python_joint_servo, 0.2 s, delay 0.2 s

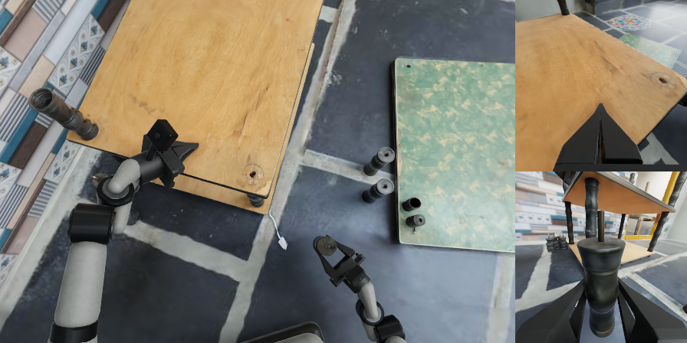R joints 25 51 -8 -83 38 -51 -26, 423 -314 158, 90 43 1, 43 -90 10, 42. L joints -38 -1 -19 -67 -3 27 -53, 693 -82 372, 33 -80 -51, -93 -37 -3, 0. Torso joints 13. Base. Camera 424 -173 982, 28 -4 -96, -28 -96 -4
right.servo_j([0.437, 0.892, -0.142, -1.452, 0.656, -0.898, -0.460])
right.gripper.move(0.042)
left.servo_j([-0.661, -0.023, -0.340, -1.168, -0.056, 0.463, -0.928])
left.gripper.move(0.000)
torso.move(0.013)
base.move(0.000, 0.000, 0.000)

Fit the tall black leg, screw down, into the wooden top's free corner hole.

right.servo_j([0.634, 1.196, 0.121, -1.888, 0.198, -0.720, 0.092])
right.gripper.move(0.000)
left.servo_j([-0.650, -0.020, -0.355, -1.154, -0.064, 0.479, -0.924])
